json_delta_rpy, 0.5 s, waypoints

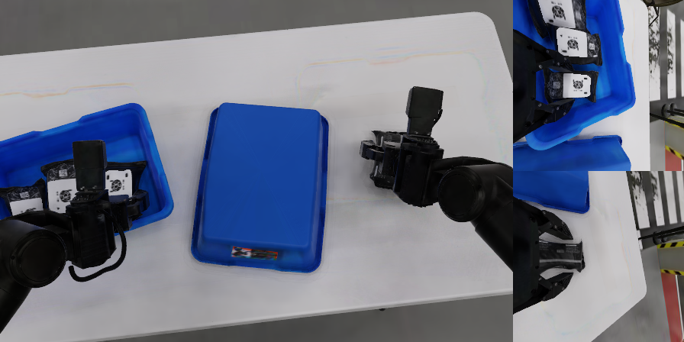R 550 -320 21, 51 -13 -85, -24 -97 0, 82. L 501 204 27, 50 0 -86, -1 -100 0, 65. Camera 146 -15 1016, 36 -4 -93, -10 -100 0

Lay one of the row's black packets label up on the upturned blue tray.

{"right": {"position": {"x": -3.5, "y": 2.3, "z": 5.6}, "rotation": {"roll": 0.0, "pitch": -0.1, "yaw": 0.0}, "grip": 0.87}, "left": {"position": {"x": -1.4, "y": 0.0, "z": 7.3}, "rotation": {"roll": 0.1, "pitch": 0.1, "yaw": 0.1}, "grip": 0.23}}
